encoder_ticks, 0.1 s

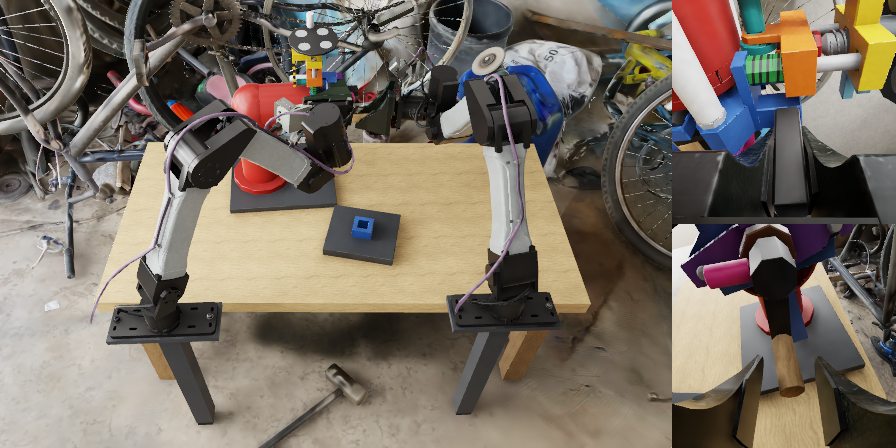R joints 11 127 72 55 -70 10, 455 -79 592, 16 99 0, 97 -16 -18, 45. L joints -55 117 67 65 -61 -72, 412 -22 705, 98 13 12, -11 -10 99, 18. Camera -578 26 1402, 66 -3 -75, -4 -100 0
2170,3489,2865,2669,1251,2161,45,1423,3378,2808,2784,1351,1230,18

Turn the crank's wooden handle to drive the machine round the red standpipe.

2170,3489,2865,2669,1251,2159,0,1423,3386,2802,2795,1349,1230,0
